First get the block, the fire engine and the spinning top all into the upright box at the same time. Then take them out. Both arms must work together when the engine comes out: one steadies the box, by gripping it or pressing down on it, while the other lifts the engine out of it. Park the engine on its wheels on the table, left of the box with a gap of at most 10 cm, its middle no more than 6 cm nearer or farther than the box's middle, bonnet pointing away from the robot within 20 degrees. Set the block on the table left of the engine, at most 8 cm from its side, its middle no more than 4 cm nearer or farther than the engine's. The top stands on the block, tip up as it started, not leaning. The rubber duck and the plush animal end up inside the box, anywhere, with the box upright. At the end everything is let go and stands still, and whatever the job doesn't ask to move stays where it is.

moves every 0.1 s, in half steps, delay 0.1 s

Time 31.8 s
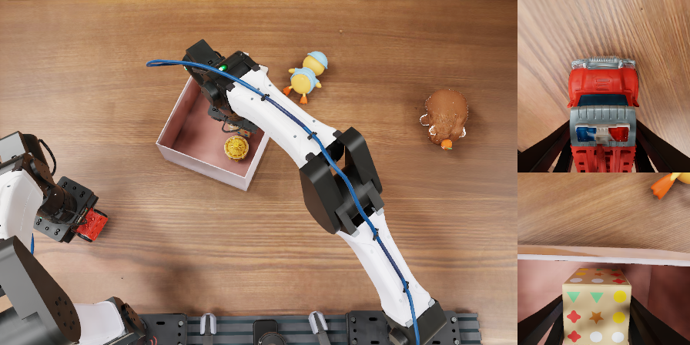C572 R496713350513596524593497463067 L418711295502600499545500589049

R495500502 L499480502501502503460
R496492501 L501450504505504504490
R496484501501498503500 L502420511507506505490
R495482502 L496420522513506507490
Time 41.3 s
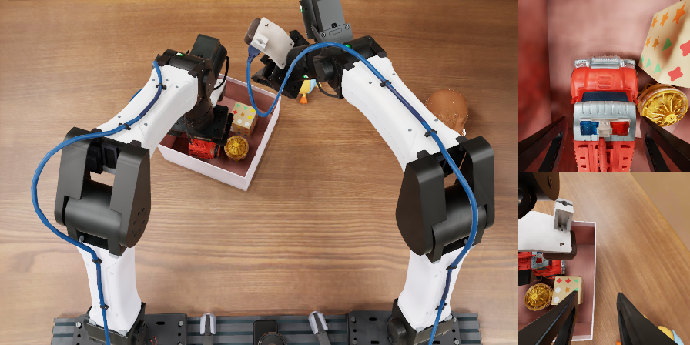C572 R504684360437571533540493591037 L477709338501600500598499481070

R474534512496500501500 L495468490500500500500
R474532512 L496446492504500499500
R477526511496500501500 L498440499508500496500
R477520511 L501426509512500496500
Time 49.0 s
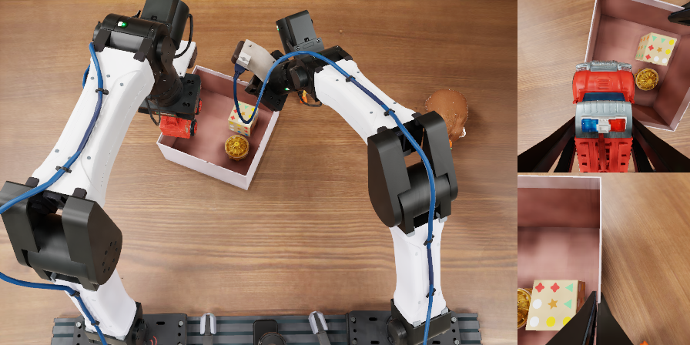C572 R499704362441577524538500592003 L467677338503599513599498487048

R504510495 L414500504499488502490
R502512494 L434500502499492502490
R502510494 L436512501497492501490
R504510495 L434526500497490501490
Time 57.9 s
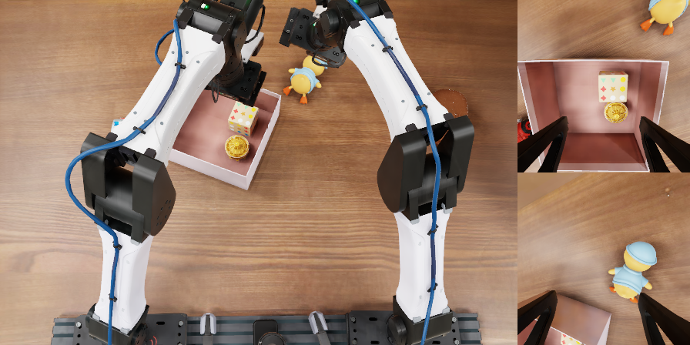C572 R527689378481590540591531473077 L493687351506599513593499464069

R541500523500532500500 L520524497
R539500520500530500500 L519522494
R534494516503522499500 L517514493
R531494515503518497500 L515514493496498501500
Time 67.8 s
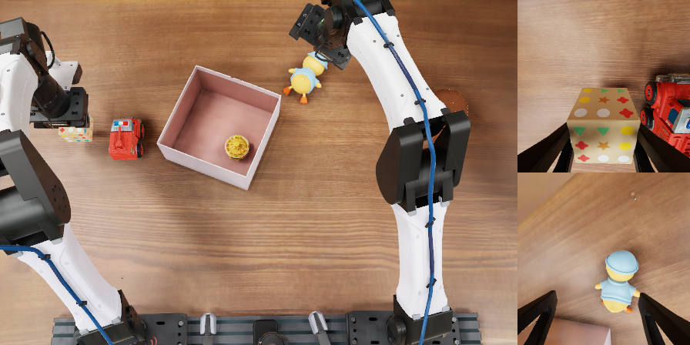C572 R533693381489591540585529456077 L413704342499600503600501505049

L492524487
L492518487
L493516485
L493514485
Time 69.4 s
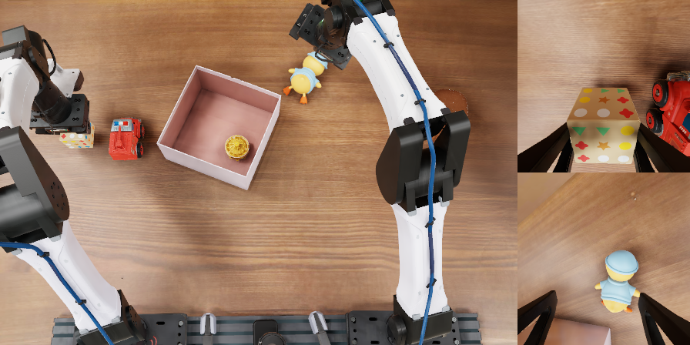C572 R533693381489591540585529456077 L412707340500600501600500505049

hold
hold
hold
L497496501
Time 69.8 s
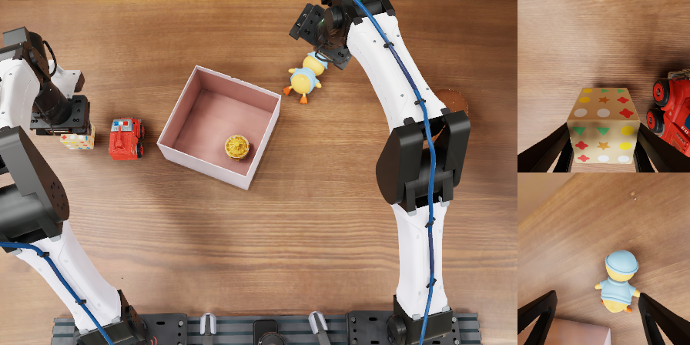C572 R533693381489591540585529456077 L412708340500600500600500504049

L497496501
L499496502
L499496502
L499496502
R500506500498500499500 L499500502
R500512500 L499504502498500499490
R499514502 L501512503
R500518500 L501520503496498499490
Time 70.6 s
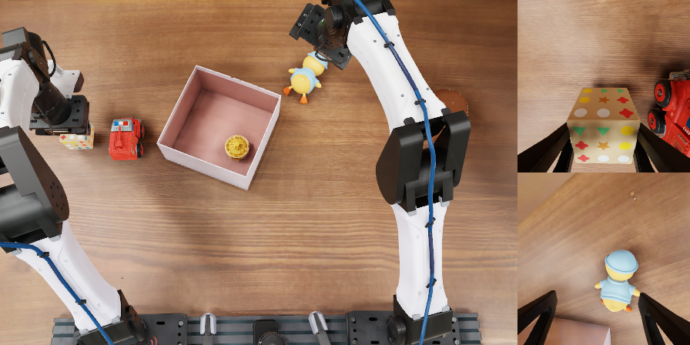C572 R533693381489591540585529455077 L412708340500600501600500504049

R500520500496500499500 L502526501
R500522500 L501526503496498499490
R500524500 L501522498
R500524500 L501518498
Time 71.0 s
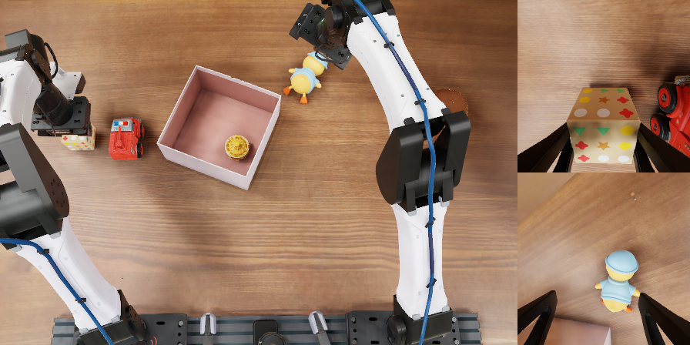C572 R533692381489591540585529456077 L412711340500600500600500504049

R500526500 L503514499496500499527
R500528500 L503512499496498499527
R500530500494500498500 L501510498496498499522
R501532498494500498500 L503510499
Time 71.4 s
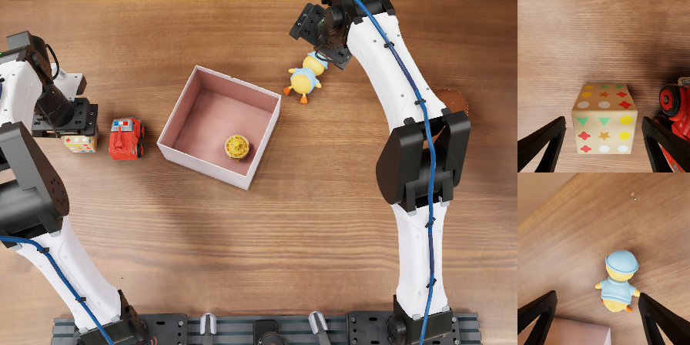C572 R533692381489591540585529456077 L412712340500600499600500504074

R502534501494500498500 L501500498
R502534501492500497500 L501492498500498500500
R500536500492500497500 L502462501504498501500
R500538500494500498500 L502432501508498503500
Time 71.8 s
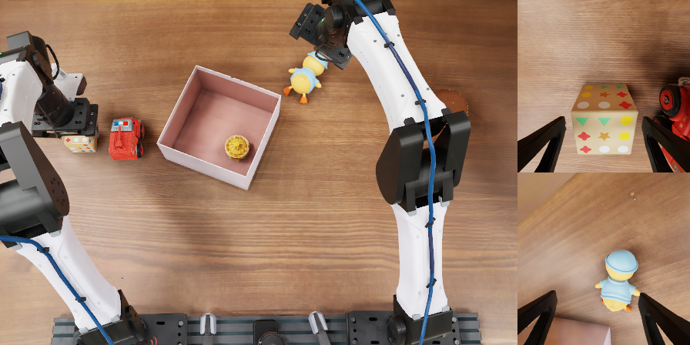C572 R533692381489591540585529456077 L412712340500600499600500504074

R500546500492500497500 L501424504509498503500
R501548498491500497500 L510400514517494506500
R501550498490500499500 L521388520521488505500
R503550499490500499500 L529390519521484505500
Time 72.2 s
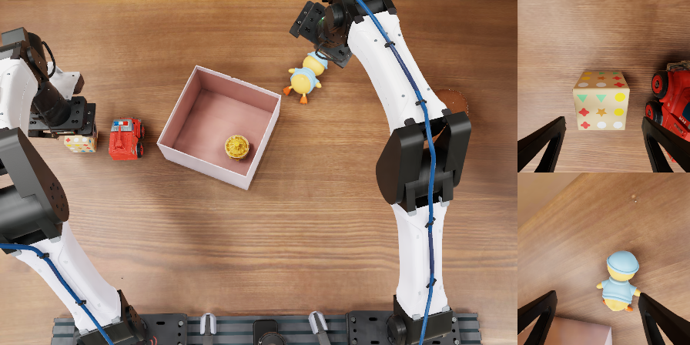C572 R533691381489591540585530456077 L413705338501600499600499505074

R501550498491500497500 L550402520520474503500
R499552497491500497500 L572418517516468502500
R499552497490500499500 L578432513515466499500
R501554498490500499500 L582442508513460498505
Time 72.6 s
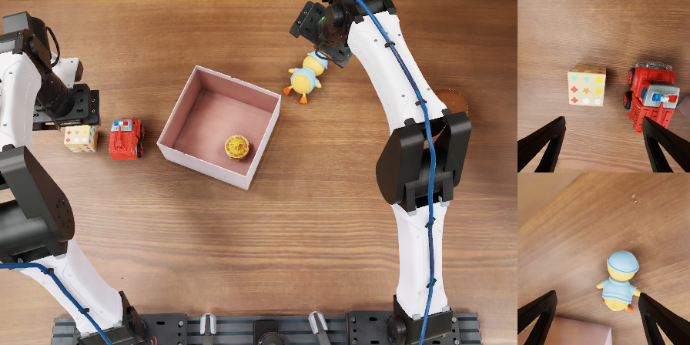C572 R533691381489591540585530456077 L420694339499600504599500514074

R501554498491500497500 L585452500510456495505
R499554497491500497500 L583464493506458494500
R501556498490500499500 L584468489505456493500
R501556496488500498500 L587468488505454491500
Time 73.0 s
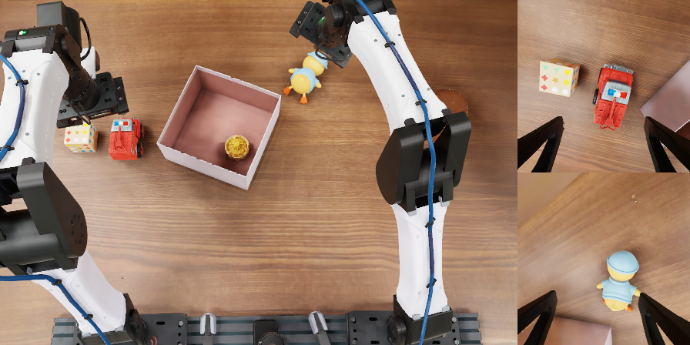C572 R533691381489591540585530456077 L434689340499600509595498532078

R501558496489500496500 L582466489505456493500
R499558497489500496500 L585464488505454491500
R501558498488500498500 L587464488503454491500
R501560498488500498500 L580466490505456491500
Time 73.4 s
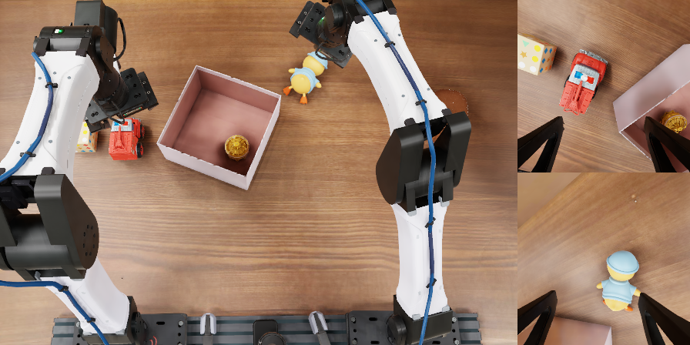C572 R533691381489591540585530456077 L447686339501600509588495548078

R501560498489500496500 L584462491505454491500
R499562497489500496500 L585458494508452490500
R499562497488500498500 L580456496508456490500
R501564498488500498500 L582450501510454489500
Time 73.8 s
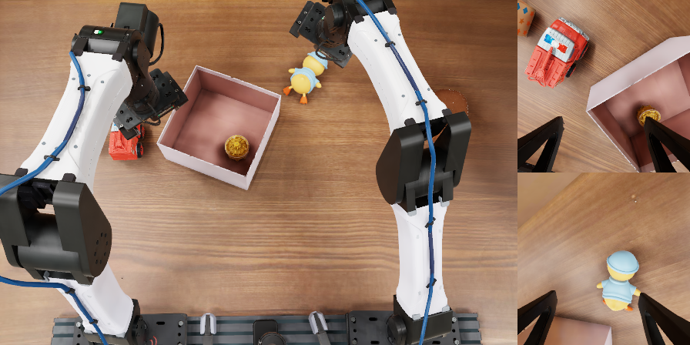C572 R533691381489591540585530456077 L460686337502600508578494563078

R501564498489500496500 L586446503511454487500
R501564498489500496500 L582450501510456489500
R501566498488500498500 L585454500508456488500
R501566498488500498500 L587456501507454487500
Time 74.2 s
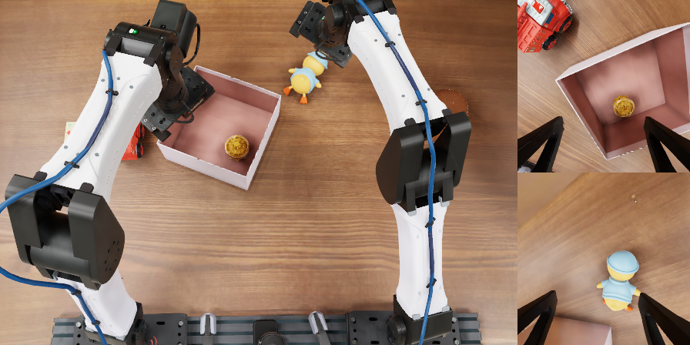C572 R533691381489591540585530456077 L472681337504599511565489575078

R499566497488500498500 L582462501505456487500
R499566497488500498500 L585488500500456487500
R499568497488500498500 L584512498496456488500
R499568497488500498500 L573520496494462492500
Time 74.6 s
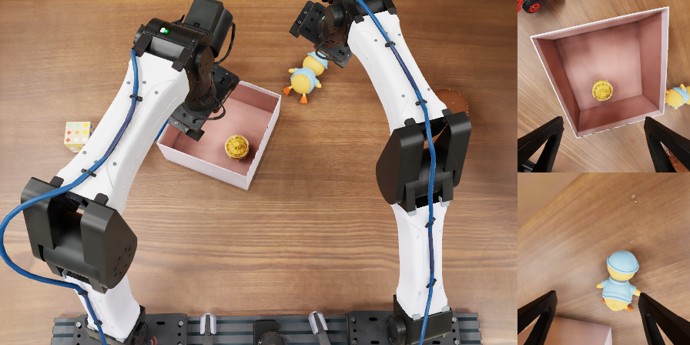C572 R533691381489591540585530456077 L483678336506599514552485584078

R499568496486500497500 L554528502496470494500
R499568496486500497500 L538530507498476495500
R499568496486500497500 L528532506497482497500
R499566497488500498500 L522536497494488500500
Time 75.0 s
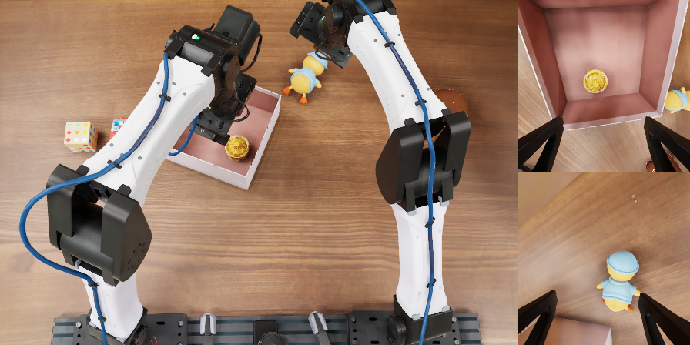C572 R533692382489591540585530456077 L490683337507599514539485591078

R499564497489500496500 L520538490491492501500
R499564496488500498500 L517532489491494501500
R501564496488500498500 L514528490494496500500
R501564496489500496500 L512526491494496500500
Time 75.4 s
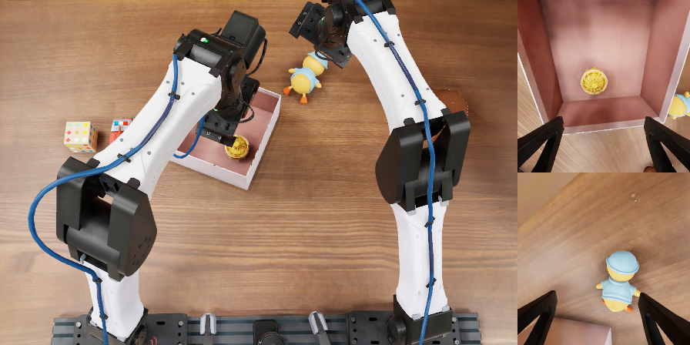C572 R533692382489591540585530456077 L491687337506599512537487592078

R499564496488500498500 L512528491493496502500
R501564496488500498500 L512530491493498502500
R501564496488500498500 L510530491493498502500
R499564496489500496500 L510524489493498502500
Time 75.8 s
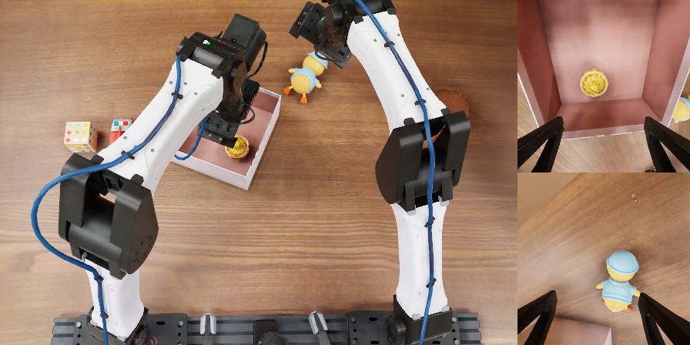C572 R533692382489591540585530456077 L491690337506599511536488592078

R499564496489500496500 L510518491
R499564496488500498500 L512514491
R501564496488500498500 L512512491
R501564496488500498500 L512512491
R499564496489500496500 L512512491
R499564496489500496500 L512512491
R501564496488500498500 L512512491
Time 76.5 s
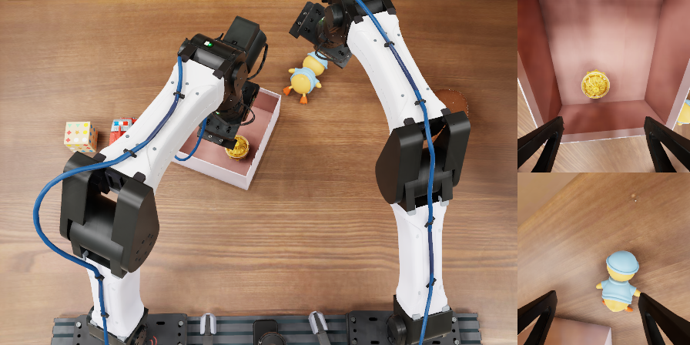C572 R533692382489591540585530456077 L491691337505599510536489593078

R501564496488500498500 L509510493
R501564496488500498500 L504506495
R499564496488500498500
R499564496489500496500
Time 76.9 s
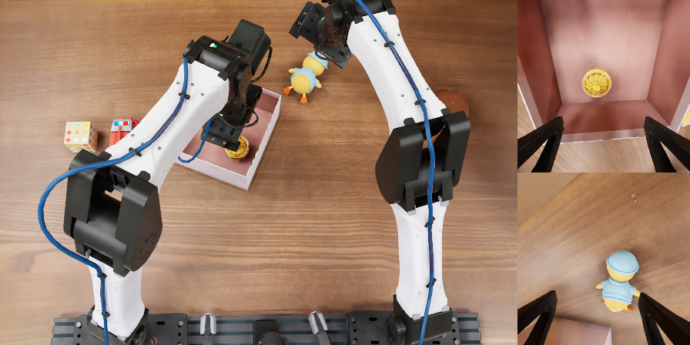C572 R533692382489591540585530456077 L492692336505599509536490593078

R499564496488500498500
R499564496488500498500
R501564496489500496500
R499564496488500498500
R501564496488500498500
R501564496489500496500
R499564496489500496500
R499564496488500498500
R501564496488500498500
R501564496489500496500
R499564496488500498500
R499564496488500498500
R501564496489500496500
R500574494486500497500 L501512498
R499586491486500497500 L499524496497500501500
R498610489482502496500 L501550496495500502500
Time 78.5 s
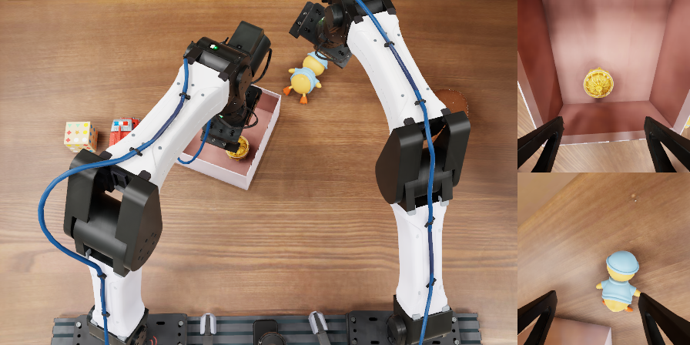C572 R533692382489590541584530456077 L492694335504600507536492593078

R501634479478502496500 L503568499492500504500
R503630480478502496500 L501562498492500504500
R504632478474502495500 L501556498492500504500
R503626480472502494500 L503542503
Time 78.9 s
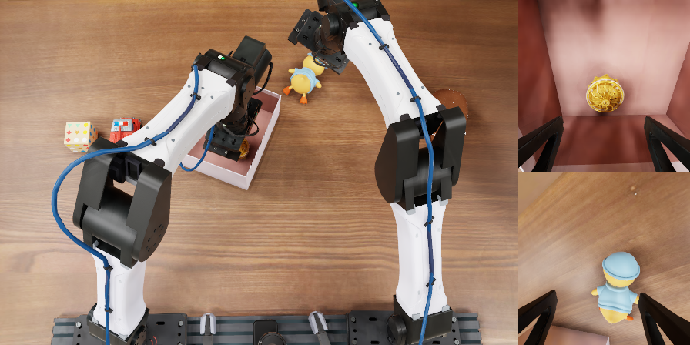C572 R533700382490592538584528454077 L492704335502600502536497593078

R502620484475502493500 L502540505497500501500
R501606485479500495500 L501536503
R499582491484500497500 L501526503
R498568493486500497500 L501520503500500500500
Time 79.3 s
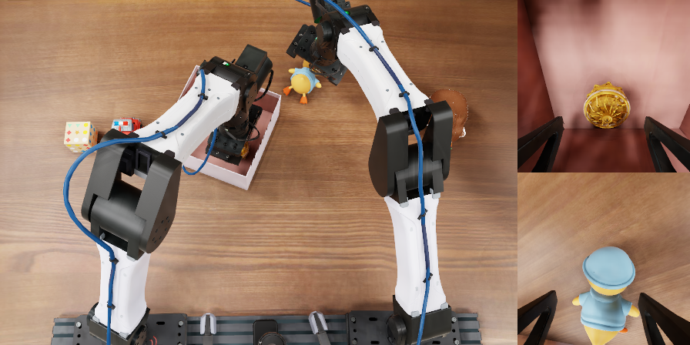C572 R533709380492595532585524452077 L492710335501600500536499593078

R498568493486500497500 L501516504
R499574491486500497500 L501518504499500502500
R500578487484500497500 L501518504
R500576487484500497500 L501516504
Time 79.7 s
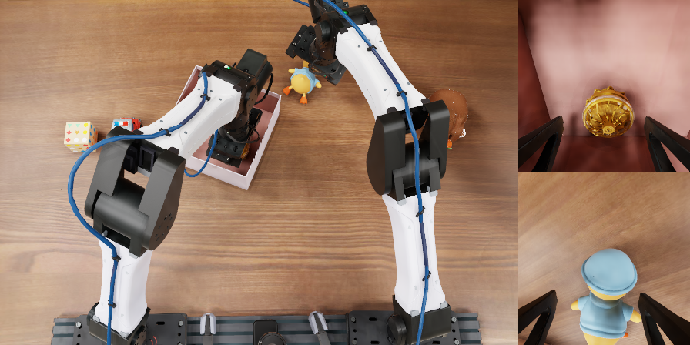C572 R533711381492595531585523452077 L492713334501600499536501593078

R500574489484500497500 L502512507500500500500
R500572489486500497500 L502510505
R500568489488500498500 L502508505
R500564487488500498500 L502502507
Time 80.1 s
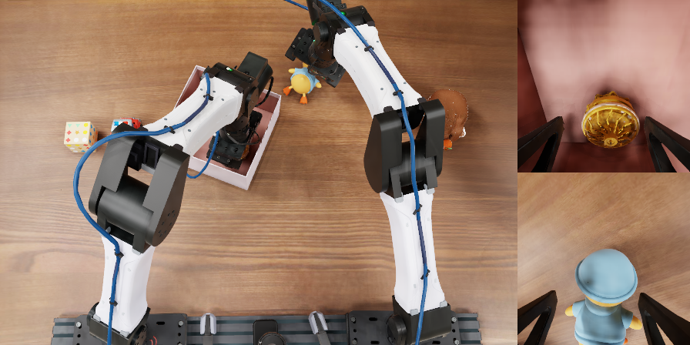C572 R533713381492595529585521451077 L492716334500600498536502593078

R500562487488500498500 L504500508
R500562487488500498500 L504498508
R500562487488500498500 L502500507
R500562487488500498500 L502498507
R500562487488500498500 L502500507
R500554489490500499500 L502500507
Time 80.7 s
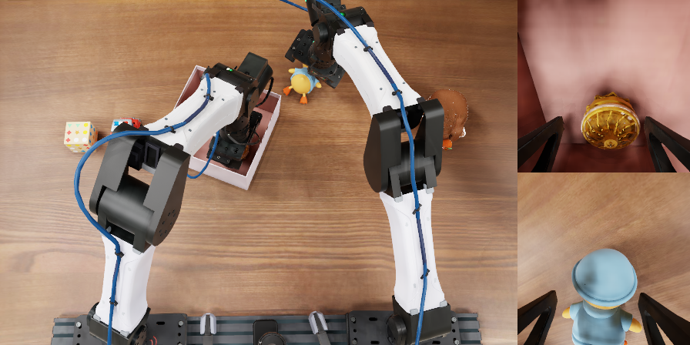C572 R533715380493596527585520451077 L492716334500600498536502593078

R500534494494500498500 L502498507
R499518496 L502500507
R499518496 L502500507
R499518496 L502498507
R499518496 L502498507
R499518496 L502500507
R499518496 L502500507
R499518496 L502498507
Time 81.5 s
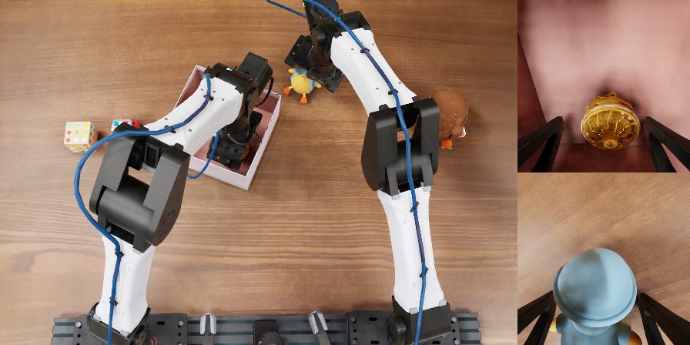C572 R533718380493597525585519451077 L492716334500600498536502593078

R499518496 L502498507
R499518496 L502500507
R499518496 L502498507
R499518496 L502500507
R499518496 L502500507
R499518496 L502498507
R499518496 L502498507
R499518496 L502500507
R499518496 L502500507
R499514496496500499480 L503500510503500499481
R499510496496500499480 L504500512503500499481
R498508495496500501460 L504500512503500499474
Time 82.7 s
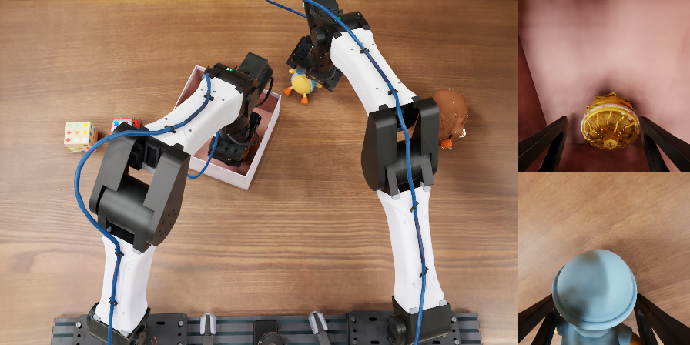C572 R534719380494597525585519450058 L492716334500600497536503593060

R498506493496500501466 L505496515503500499483
R497506490496498501460 L505494515505500498460
R497506490496498501460 L505494517505500498460
R497498490497498501460 L505484515505500498460
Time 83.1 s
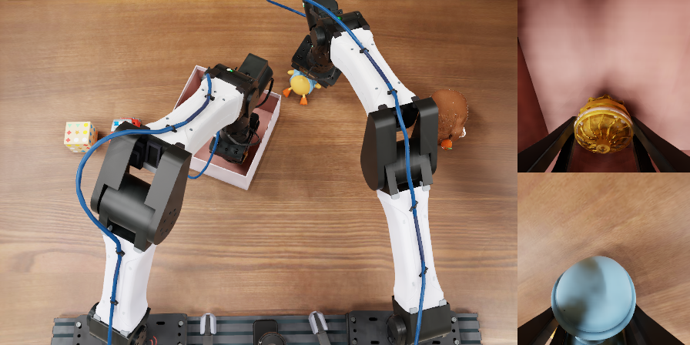C572 R534719380494596526585519450043 L492717334499600497536503593051

R497490490499498502460 L505476515505500498460
R497460490505498504490 L504440512510500495490
R497430490513498505490 L506404513516500491490
R493392489519498507490 L509360518524500487490
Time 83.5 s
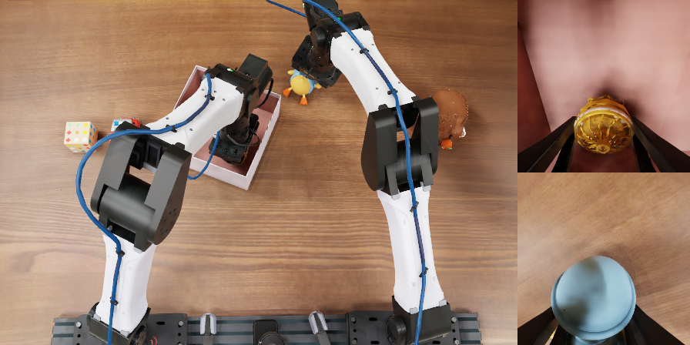C572 R534719380494596527584520450042 L491716332498600495536506593051

R487354489526498509490 L512322527533500484490
R485358501526498509490 L514354533531500485490
R468344493530496511490 L502368530528500487490
R456348480530494513490 L486380521522500491490
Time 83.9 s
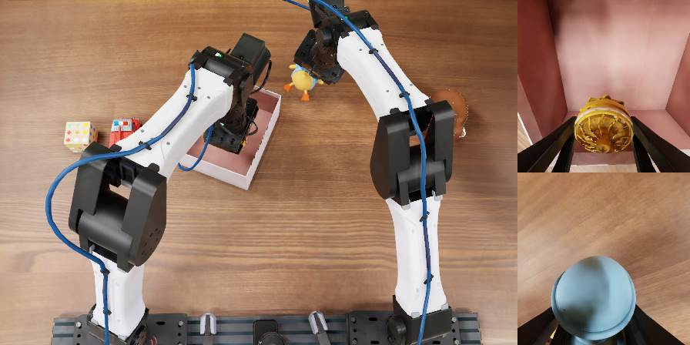C572 R533706379491593535584526452042 L492697334503600504536495593051

R447356469526494511490 L457398521519502494490
R444358467524494511490 L437410529521504495490
R451366470524496511490 L418428528518504496490
R449388463518496509490 L411444524515506499490
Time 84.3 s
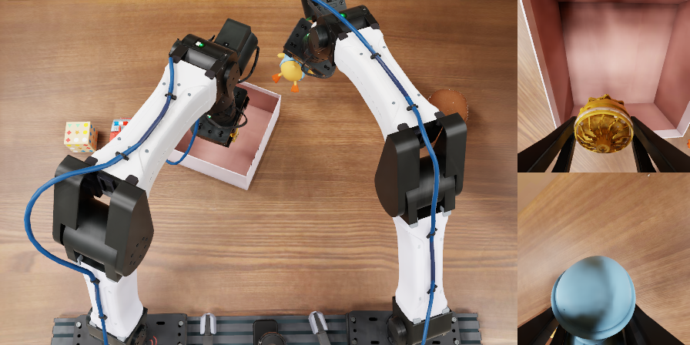C572 R524692375486589543584533458042 L484688335505600507535492593051

R446406455514496507490 L410456515512510502490
R440416449512496508490 L406464507508510503490
R455428459511496506490 L431470503508510503490
R455430459511498506490 L431468503508510503490
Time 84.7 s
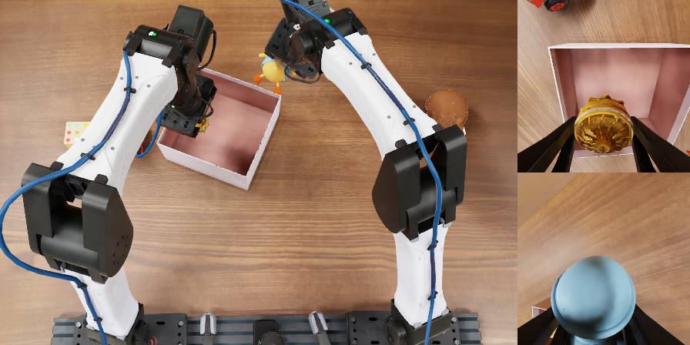C572 R515687371483588544585536462042 L472687337504600508536491593051

R452430456509498505490 L425466503508510503490
R441428445508496507490 L407466505509510503490
R455428454510496508490 L427466504509508503490
R454424456510496508490 L429468503509510503490
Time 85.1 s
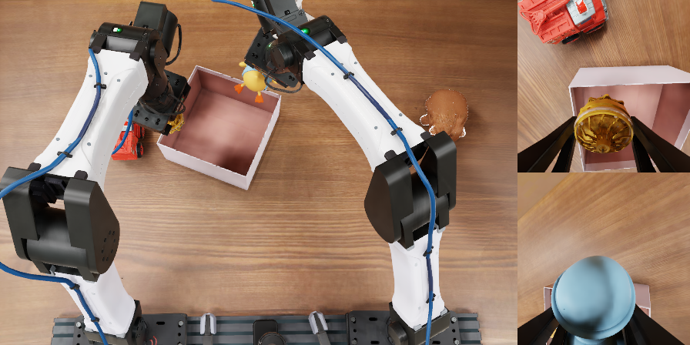C572 R504685364480588543586537465042 L459686338503600507537492593051

R455424454510498508490 L425468503509510503490
R442426448510496508490 L408468503507510505490
R453424458510496508490 L427466502507508505490
R453422458509498510490 L430466505509510505490
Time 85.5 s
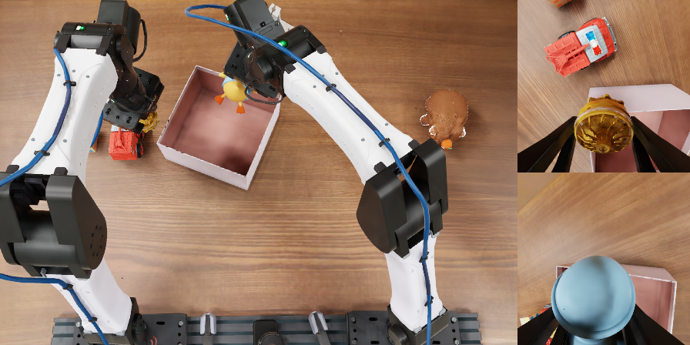C572 R495684357478588541587537467042 L447686338502600505538494592051

R452416462511498510490 L426464512511512504490
R438412459513498511490 L408464514511510506490
R450416467513498511490 L427464515511508504490
R454438469509498510490 L428466517511510506490
